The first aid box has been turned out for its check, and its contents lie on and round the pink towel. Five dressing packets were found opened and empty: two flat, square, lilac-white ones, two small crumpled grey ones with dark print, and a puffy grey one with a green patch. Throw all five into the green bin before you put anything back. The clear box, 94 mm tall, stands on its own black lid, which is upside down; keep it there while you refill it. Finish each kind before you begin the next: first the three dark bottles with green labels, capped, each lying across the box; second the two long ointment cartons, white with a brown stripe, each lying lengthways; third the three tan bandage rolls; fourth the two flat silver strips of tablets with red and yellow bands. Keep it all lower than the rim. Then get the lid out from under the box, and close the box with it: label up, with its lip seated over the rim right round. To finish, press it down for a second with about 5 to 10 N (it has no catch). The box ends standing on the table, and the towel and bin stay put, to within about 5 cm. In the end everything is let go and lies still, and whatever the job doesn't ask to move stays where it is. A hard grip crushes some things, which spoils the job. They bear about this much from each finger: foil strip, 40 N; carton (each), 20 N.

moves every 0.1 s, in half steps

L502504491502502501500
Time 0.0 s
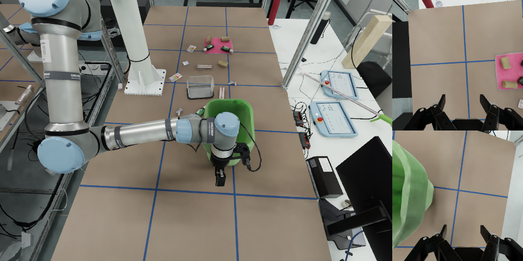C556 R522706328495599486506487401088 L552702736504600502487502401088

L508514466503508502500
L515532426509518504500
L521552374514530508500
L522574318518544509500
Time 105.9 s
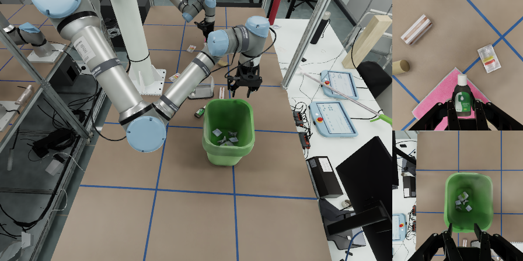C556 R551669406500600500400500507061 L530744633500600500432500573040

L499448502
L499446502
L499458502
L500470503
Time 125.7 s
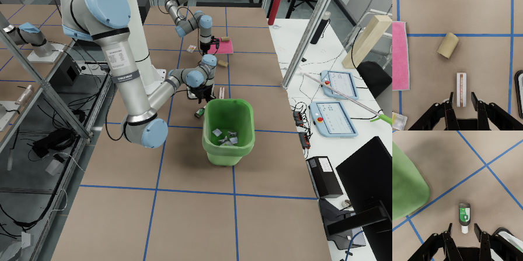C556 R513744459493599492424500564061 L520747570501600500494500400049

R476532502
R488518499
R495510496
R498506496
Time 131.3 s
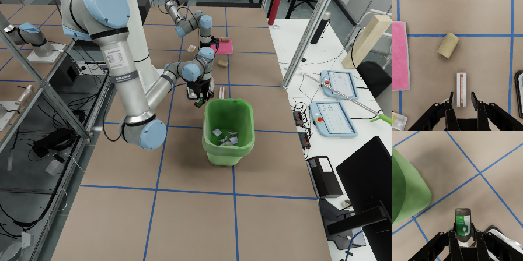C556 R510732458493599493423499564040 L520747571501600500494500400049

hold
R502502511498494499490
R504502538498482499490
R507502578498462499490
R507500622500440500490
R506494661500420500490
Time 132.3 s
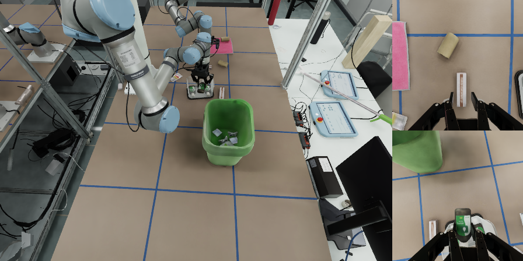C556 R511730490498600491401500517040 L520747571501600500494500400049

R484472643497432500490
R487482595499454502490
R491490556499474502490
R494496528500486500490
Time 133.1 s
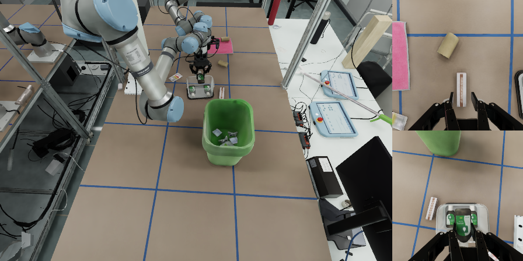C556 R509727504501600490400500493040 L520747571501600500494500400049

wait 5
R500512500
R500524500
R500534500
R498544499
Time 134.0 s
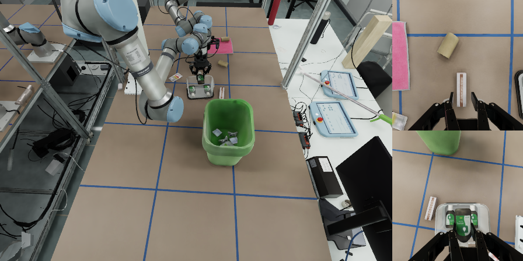C556 R509729505501600490400500493040 L520747571501600500494500400049

R500548497
R500548497
R500550497
R498550499
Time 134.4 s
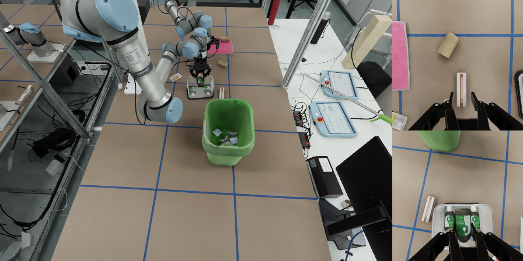C556 R509734505501600490400500493040 L520747571501600500494500400049

R498550499
R498550499
R498550499
R501550498
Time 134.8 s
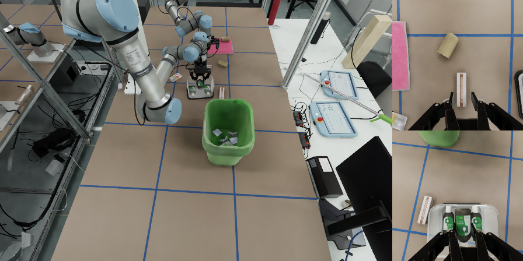C556 R509740505501600490400500493040 L520747571501600500494500400049

R501550498
R501552498
R498552499
R498552499
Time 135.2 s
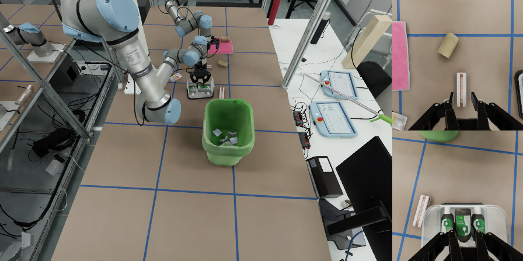C556 R509746505501600490400500493040 L520747571501600500494500400049

R498552499
R498550499
R500544497
R500538497
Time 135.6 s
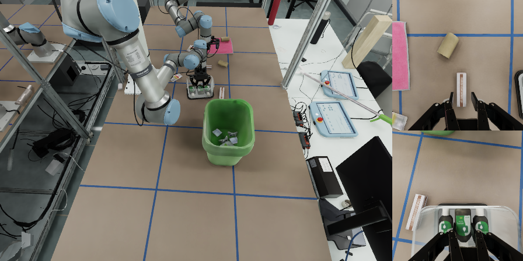C556 R509752505501600490400500493040 L520747571501600500494500400049

R500530497
R500524497
R500516497
R498512499
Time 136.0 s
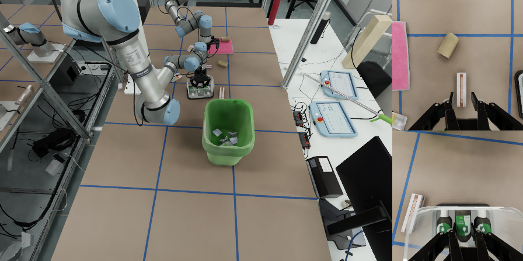C556 R509755505501600490400500493040 L520747571501600500494500400049

R500508500500498500490
R500506500
R501502498500498500514
R501500498500500500510
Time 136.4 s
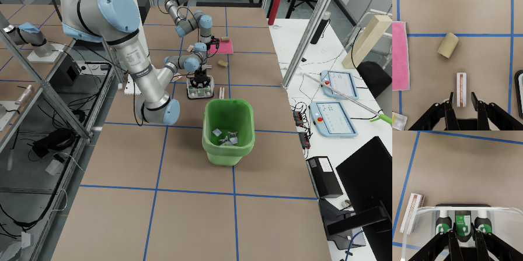C556 R509756505501600490400500492040 L520747571501600500494500400049

R500498500500500500510
R498498499500500500510
R498486499
R498474499
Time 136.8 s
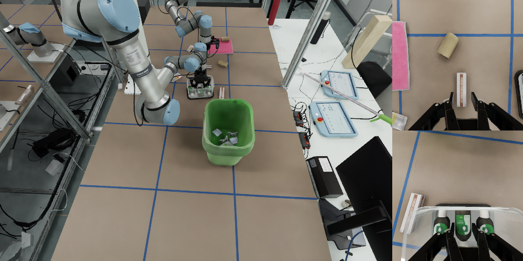C556 R509755505501600490400500492050 L520747571501600500494500400049

R500462497
R501454498
R502450497
R501448498
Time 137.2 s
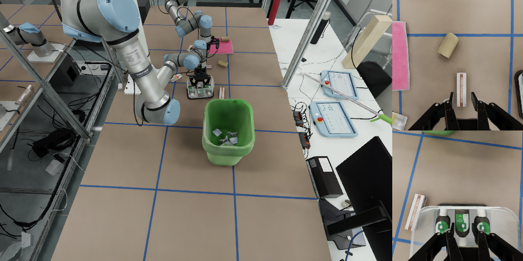C556 R509751504501599490400500492050 L520747571501600500494500400049

R503446500
R502456501
R502456501
R502456501
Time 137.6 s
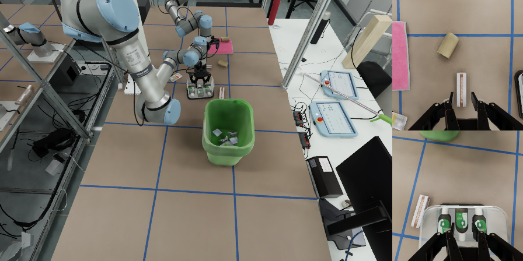C556 R509746504501599490400500492050 L520747571501600500494500400049

R502452501
R502448501
R503446500
R503446500
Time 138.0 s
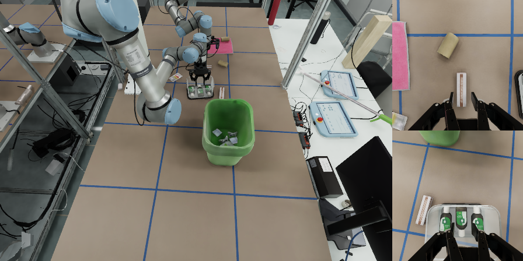C556 R509740504501599490400500492050 L520747571501600500494500400049

R503446500
R502458501
R502462501500502500534
R502464501500502500534
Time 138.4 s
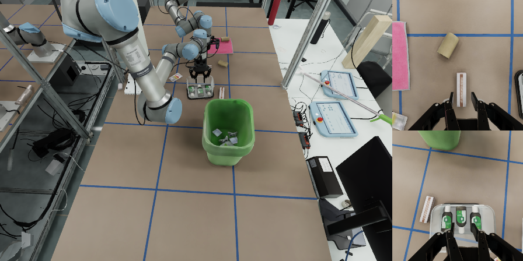C556 R509736504501599490400500492050 L520747571501600500494500400049

R502472501500502500534
R502478501500500500534
R502486501500500500521
R502490501500500500506
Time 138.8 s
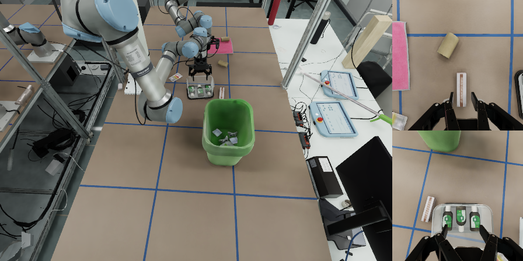C556 R509733504500599490400500492084 L520747571501600500494500400049

R502492501
R503494500
R501494498
hold
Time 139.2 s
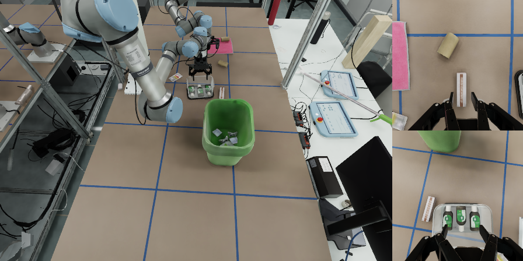C556 R509733504500599490400500492084 L520747571501600500494500400049

hold
hold
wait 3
R524504501502504501500
R587506497506514499500
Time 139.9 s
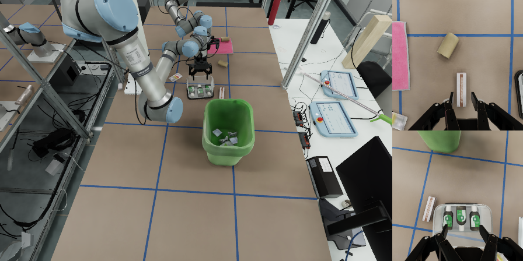C556 R510732504500599490400500493084 L520747571501600500494500400049

R667506489510526500500
R739494475516534499500
R708492477516530499500
R719480465516530499500
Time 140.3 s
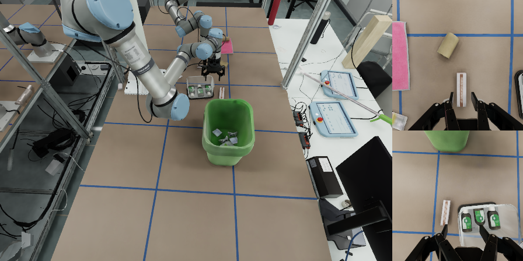C556 R532733502500600495400500504084 L520747571501600500494500400049

R681478464514524498500
R633480471510518500500
R587486480507512500500
R548492488504506501500
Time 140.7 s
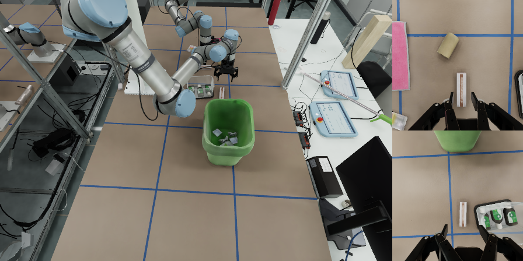C556 R549730499500600499401500513084 L520747571501600500494500400049

R525496496
R513498499
R506498502
hold
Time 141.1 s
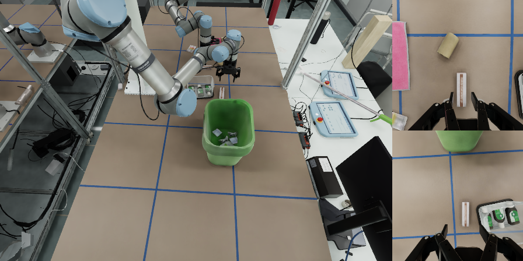C556 R552730498499600500401499514084 L520747571501600500494500400049

hold
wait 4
R500512500
R500524500
R502536501
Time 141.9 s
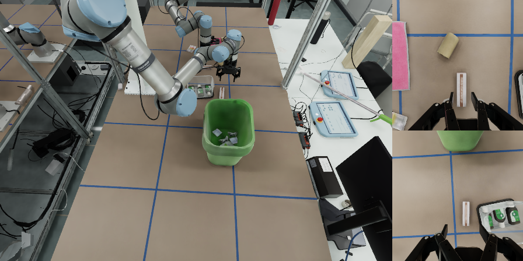C556 R552731498500600501401500513084 L520747571501600500494500400049

R502546501
R502544501
R500546500
R500548500
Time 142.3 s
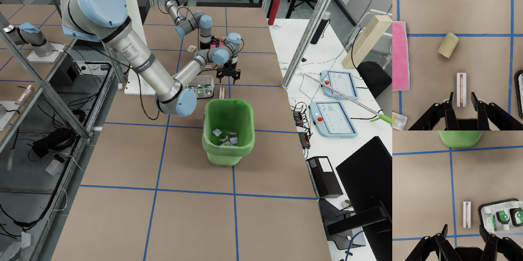C556 R553735499500600501401500513084 L520747571501600500494500400049

R498550499
R500554497
R498554496
R498556496
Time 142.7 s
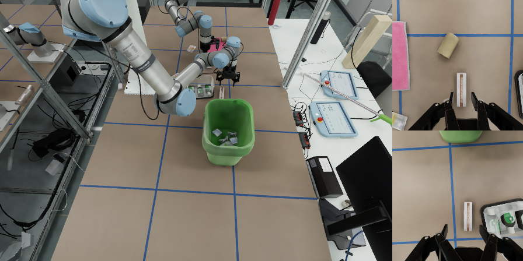C556 R553741499500600501401500513084 L520747571501600500494500400049

R497548498
R497548498
R497548498
R497550498
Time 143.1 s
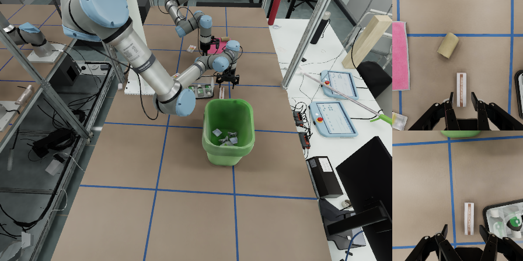C556 R553746499500600501401500513084 L520747571501600500494500400049

R497552498
R497552498
R497550498
R497548498
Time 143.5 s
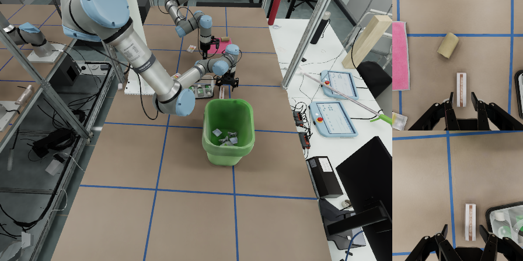C556 R553752499500600501401500513084 L520747571501600500494500400049

R498536499
R498532499
R497530500
R499528502
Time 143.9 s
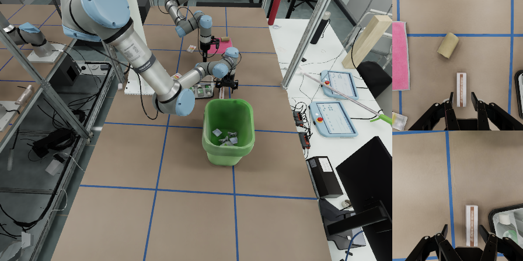C556 R553756498500600500401499513084 L520747571501600500494500400049

R499528502
R499526502
R499524502
R497522500
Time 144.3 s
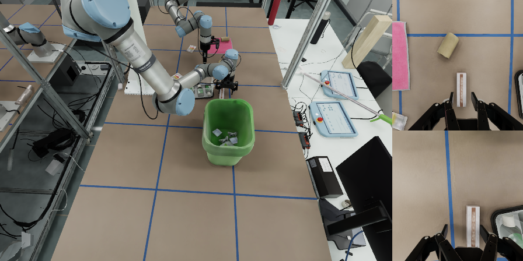C556 R553759499500600500401499513084 L520747571501600500494500400049

R497518500
R497516500
R497514500
R499512502
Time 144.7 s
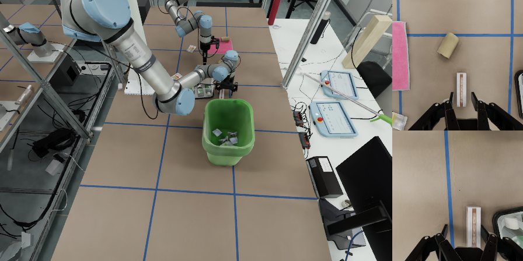C556 R553761498500600500401499513084 L520747571501600500494500400049

R499504502500500500489
R499498502500500500489
R499494502500500500478
R497490500500500500478
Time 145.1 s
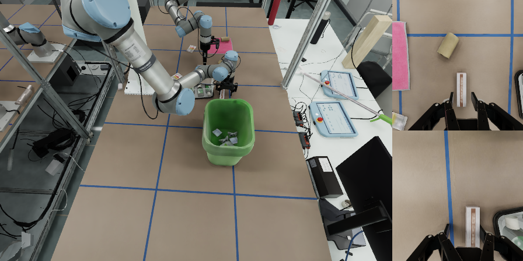C556 R553761499500600500401500513074 L520747571501600500494500400049

R497490500500500500475
R498490499500500500477
R500492497500500500476
R501494496500500500479
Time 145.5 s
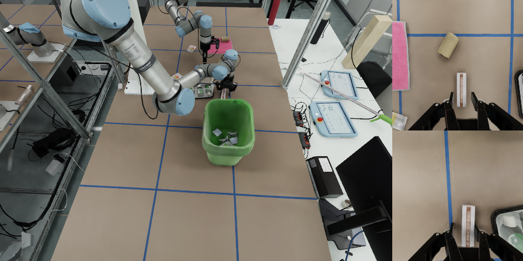C556 R552759499500600501401500513052 L520747571501600500494500400049

R501496496500502500487
R501498496500502500490
R498498496
R495500496
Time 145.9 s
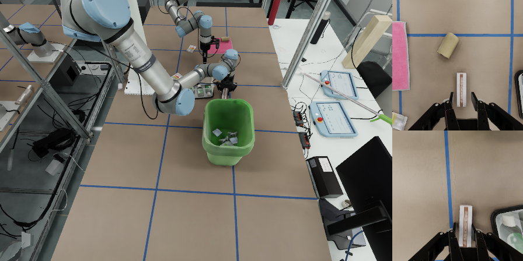C556 R552759499500600501401500513041 L520747571501600500494500400049

R494500498
R491500498500502500500
R493500500
R493500500
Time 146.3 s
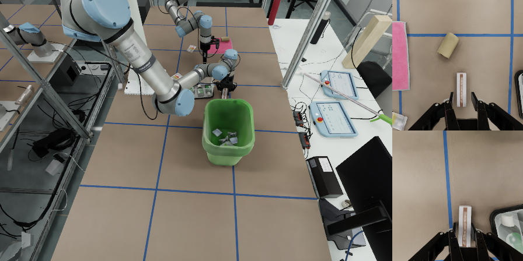C556 R552758499500600501401500514041 L520747571501600500494500400049

R494502501
R494502501
R494504501
R496504502
R496504502
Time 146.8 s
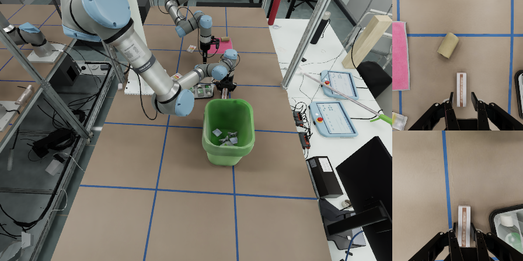C556 R551758499500600501401500514041 L520747571501600500494500400049

hold
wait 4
R501500498500502500500
hold
R500498500500504500490
